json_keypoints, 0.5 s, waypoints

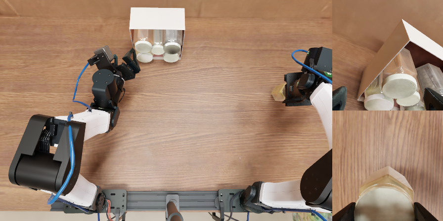R 353 -409 121, 31 -32 -90, -95 -4 -31, 55. L 469 167 155, 97 -16 -18, -3 -84 54, 77. Camera 63 35 791, 31 -2 -95, 0 -100 2
{"right": {"points": [316.5, -371.0, 228.5, 388.6, -407.2, 132.2, 317.8, -410.5, 109.2]}, "left": {"points": [352.2, 185.6, 177.0, 467.1, 126.4, 181.5, 470.4, 207.5, 129.2]}}

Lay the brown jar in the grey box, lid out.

{"right": {"points": [303.2, -267.6, 233.4, 384.6, -310.7, 154.6, 357.1, -312.9, 134.7]}, "left": {"points": [323.9, 275.5, 215.6, 426.9, 199.1, 198.7, 440.4, 286.6, 160.4]}}
